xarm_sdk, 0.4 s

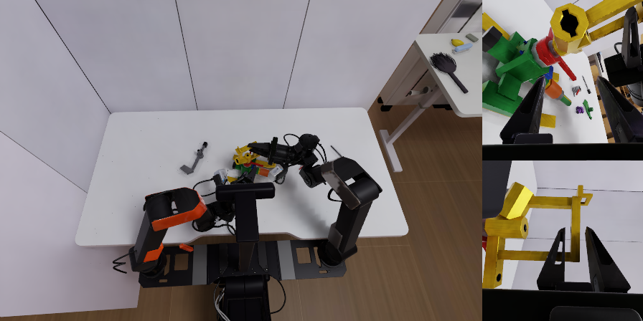R 315 -41 189, 25 97 1, -1 -1 100, 22. L 266 -38 105, 86 -48 -17, -11 -51 85, 59. Camera -144 24 921, 49 -3 -87, -5 -100 1
right.set_servo_cartesian([315.1, -41.4, 189.3, 89.6, 0.3, 165.4])
right.set_gripper_position(204)
left.set_servo_cartesian([266.3, -37.7, 104.5, 101.6, -29.4, 55.3])
left.set_gripper_position(535)

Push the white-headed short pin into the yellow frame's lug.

right.set_servo_cartesian([309.0, -77.6, 188.4, 90.5, -0.9, 164.4])
left.set_servo_cartesian([266.2, -37.7, 104.4, 101.5, -29.4, 55.4])
left.set_gripper_position(549)
